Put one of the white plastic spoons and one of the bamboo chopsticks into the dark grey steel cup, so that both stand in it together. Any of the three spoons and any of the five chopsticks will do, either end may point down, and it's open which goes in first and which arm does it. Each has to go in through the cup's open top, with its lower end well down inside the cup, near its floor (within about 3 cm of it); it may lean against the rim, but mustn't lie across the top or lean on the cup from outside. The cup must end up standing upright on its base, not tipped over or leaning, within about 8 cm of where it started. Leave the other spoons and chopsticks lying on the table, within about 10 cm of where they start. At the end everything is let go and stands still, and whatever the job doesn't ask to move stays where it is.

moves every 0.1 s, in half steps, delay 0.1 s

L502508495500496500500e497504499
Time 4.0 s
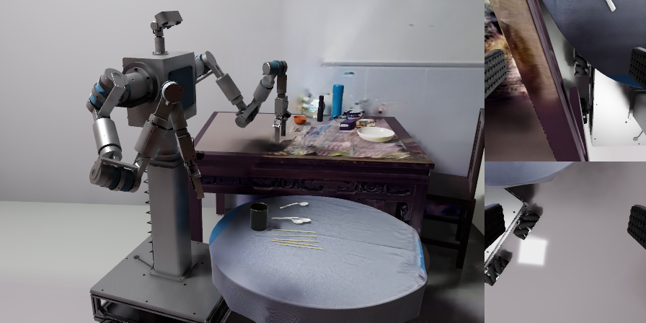C520 R465654587522597496528490405092e413629563 L544663773500600501465501406093e508631805

L509532476499484498500e489514491
L520560459502470493500e478526486
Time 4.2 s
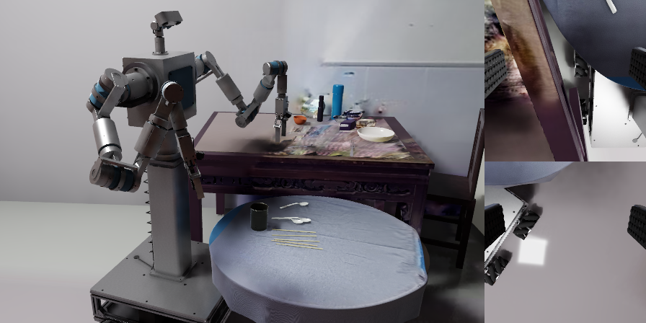C520 R465654587522597496528490405092e413629563 L545664773501600501469501405093e508632805

L527586449503460490500e468534481
L534602446504454486500e461540479
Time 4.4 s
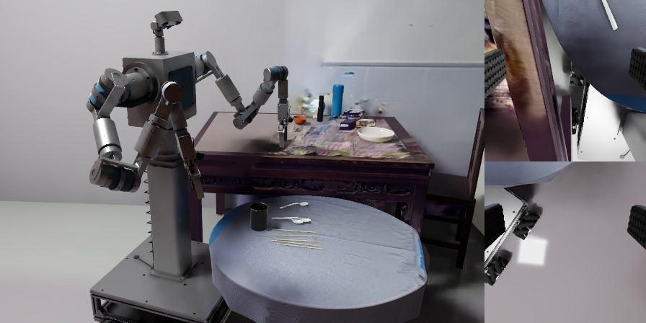C520 R465654587522597496528490405092e413629563 L549671769505600502482503402093e506634804

L538612445506454479500e454542478
L536612443504458473500e450544477
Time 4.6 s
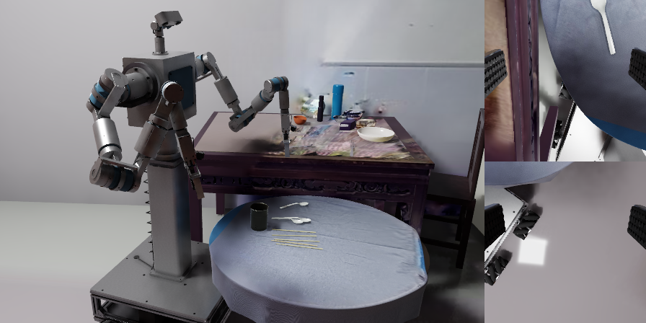C520 R465654587522597496528490405092e413629563 L554681764511599506501506400093e502638802

L530604441501466472500e445542476
L524590441499474473500e450536477
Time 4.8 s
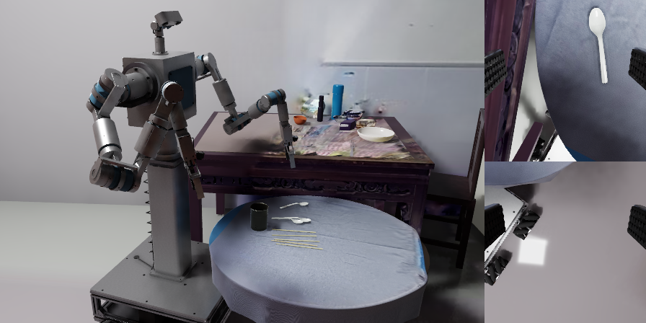C520 R465654587522597496528490405092e413629563 L558693759520597510517506402093e497643800

L517572444497480473500e456530481
L508552451497488480500e463522485
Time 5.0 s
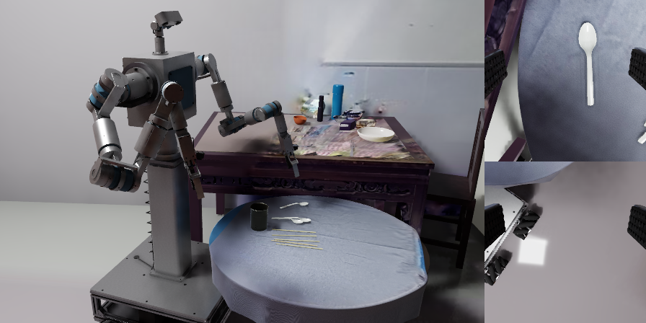C520 R465654587522597496528490405092e413629563 L562701753530595512527504404093e492646798

L498532465496494489500e477514489
L495512479e488506496
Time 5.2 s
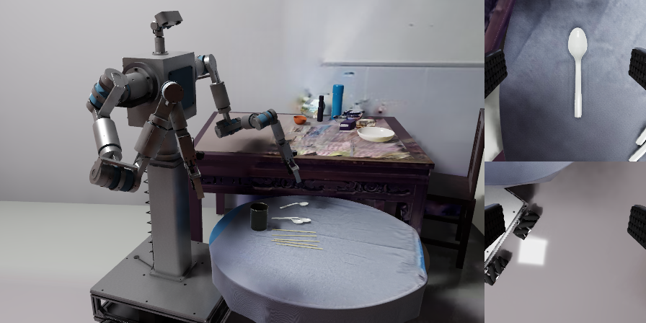C520 R465654587522597496528490405092e413629563 L563706750535593513531502405093e489648797

L494504487
L492504490
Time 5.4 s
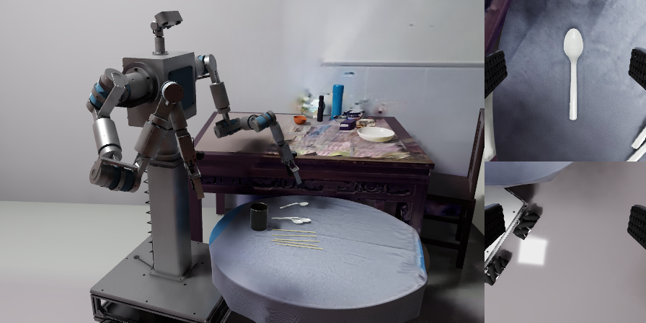C520 R465654587522597496528490405092e413629563 L563707749536592513532501405093e488648797

L492504490
L492502490
L494502494
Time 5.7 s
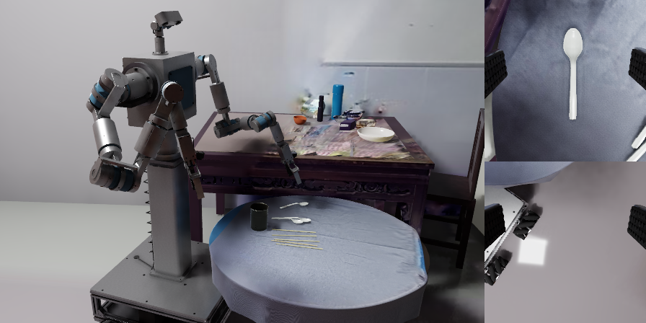C520 R465654587522597496528490405092e413629563 L563707749536592513532501405093e488649797

L497502497
hold
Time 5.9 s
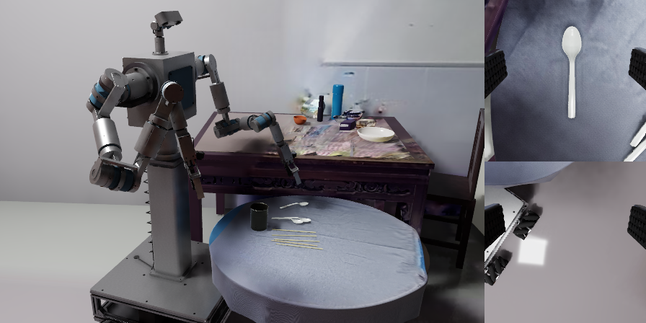C520 R465654587522597496528490405092e413629563 L563707748536592512532500405093e488649797

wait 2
L489536491e487508498
L456618475502498499500e453524497
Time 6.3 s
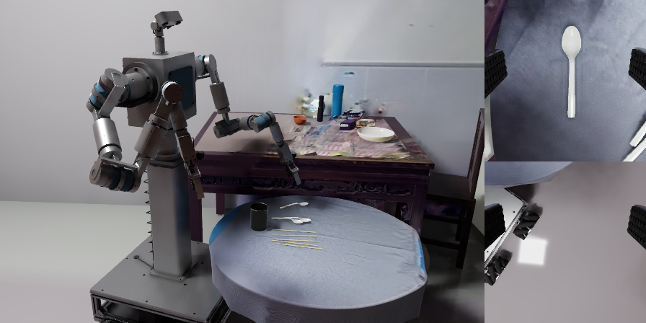C520 R465654587522597496528490405092e413629563 L562708748537592512532500405093e487649797

L421676466e427534497
L423646472e436528499
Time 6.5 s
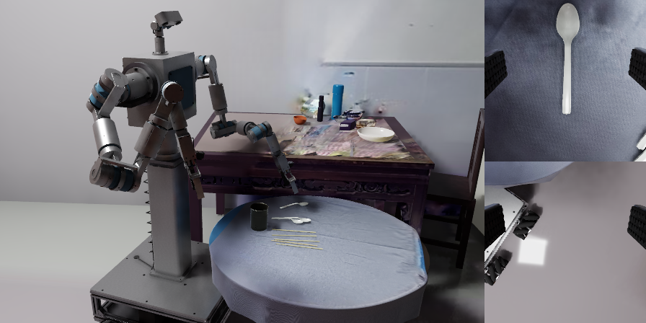C520 R465654587522597496528490405092e413629563 L557723744537592513533500406093e482652796

L460564488e471512502
L491512499
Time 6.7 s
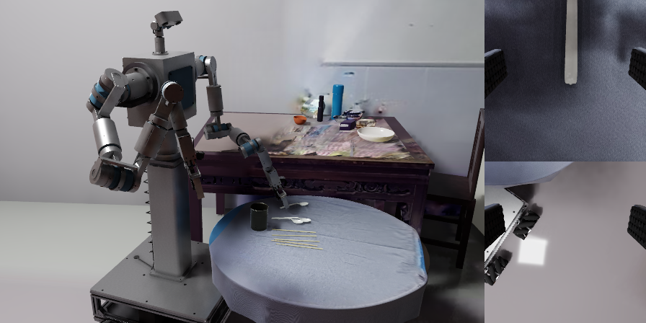C520 R465654587522597496528490405092e413629563 L549737742536592513532501405093e476654796

hold
hold
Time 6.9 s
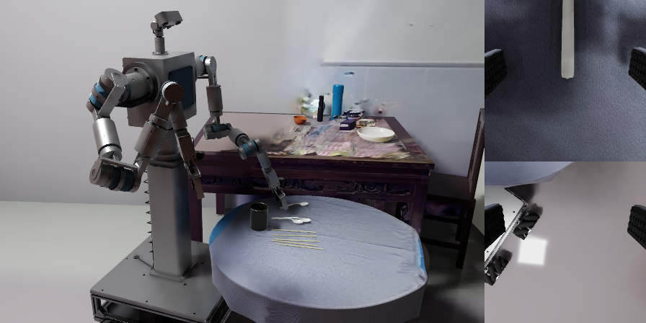C520 R465654587522597496528490405092e413629563 L548737742536592513532501405093e475655796

hold
L502500499498502501460
L500502500498502501460
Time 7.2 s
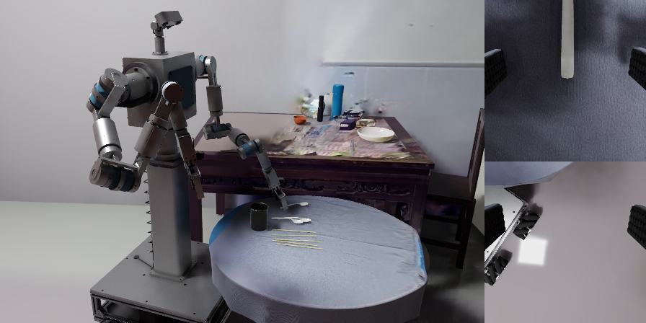C520 R465654587522597496528490405092e413629563 L548737742536592513532501405087e475655796

L500502500500500500460
L500502500500500500467
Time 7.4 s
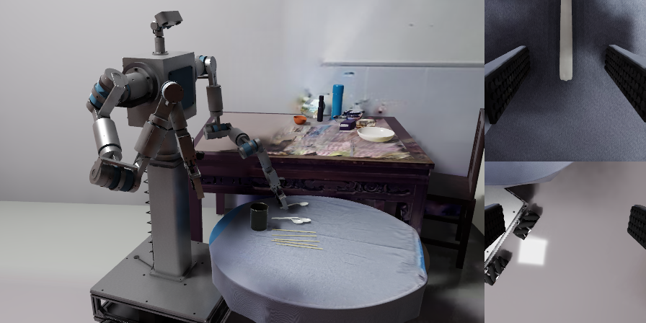C520 R465654587522597496528490405092e413629563 L549737742536592512531500405054e476655797

L500502500500500500484
L500504500500500500494
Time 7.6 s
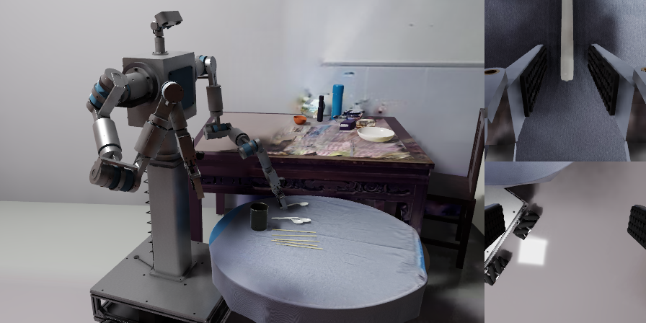C520 R465654587522597496528490405092e413629563 L549737742536592512531501405032e476655797

hold
L500504500
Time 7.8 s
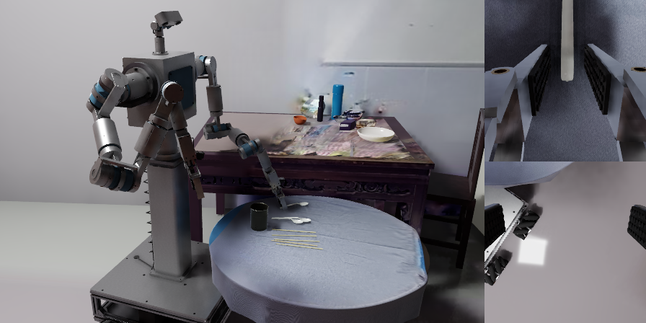C520 R465654587522597496528490405092e413629563 L549737742536592513531501405029e475655796

L500500500
L500500500
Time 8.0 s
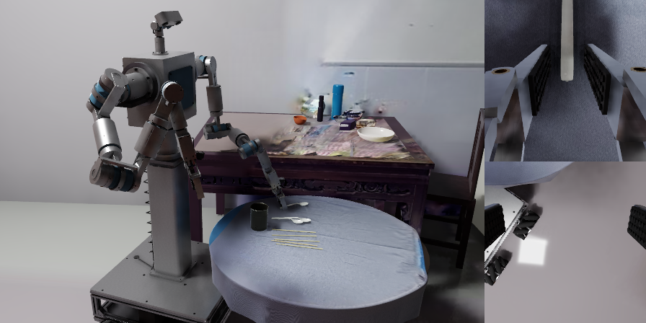C520 R465654587522597496528490405092e413629563 L549737742536592513531501405028e475655796

hold
hold
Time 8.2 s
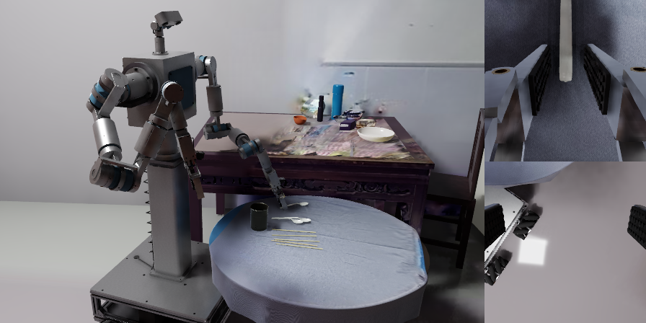C520 R465654587522597496528490405092e413629563 L549737742536592512531500405028e475655796

hold
L500500500500500500471
L500500500500500500471
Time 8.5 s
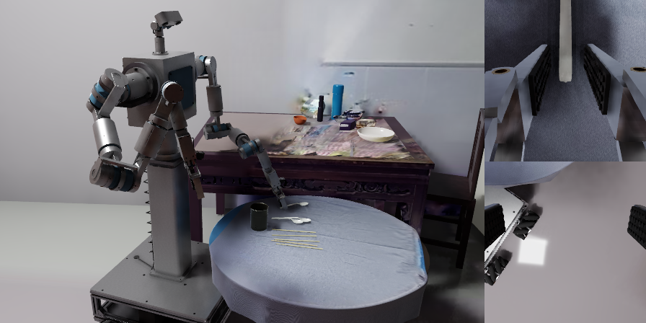C520 R465654587522597496528490405092e413629563 L549737741537592512531500405022e476655796

L500500500500500500484
L500500500500500500491
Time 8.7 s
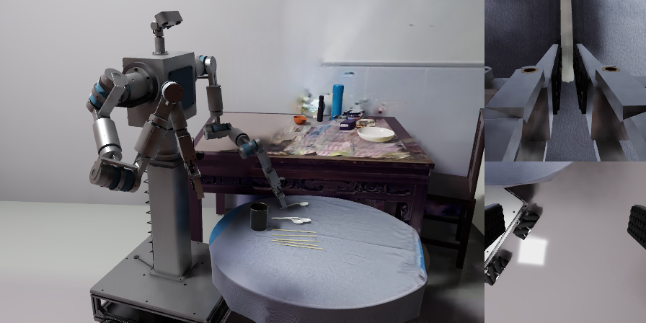C520 R465654587522597496528490405092e413629563 L549737741537592512531500405009e476655796

L500500500500500500491
L500500500500500500491
L500478500499498504491
L500454500496498508491
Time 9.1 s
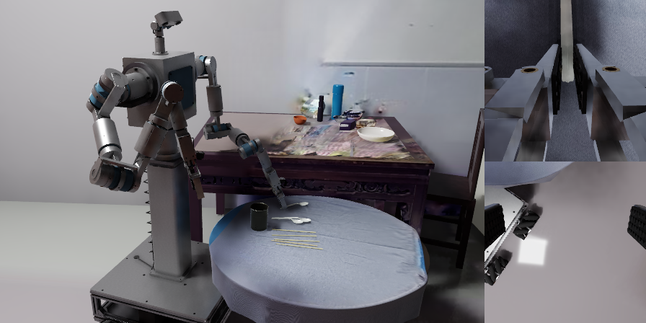C520 R465654587522597496528490405092e413629563 L549737742536593512532501405009e476654796

L494434487488494519491
L484424478483490531491
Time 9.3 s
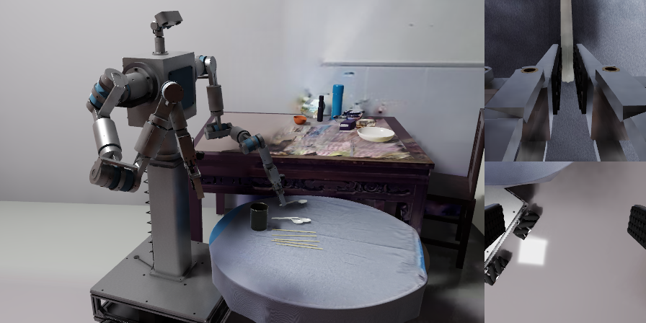C520 R465654587522597496528490405092e413629563 L548731742531595511533500406009e478654796

L475416458479490532491
L467414446479490532491
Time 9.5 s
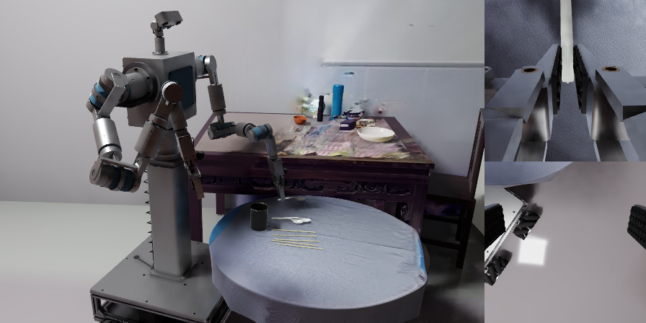C520 R465654587522597496528490405092e413629563 L546723739519598506537498407009e482652793

L459420436481490532491
L456424428481490532491
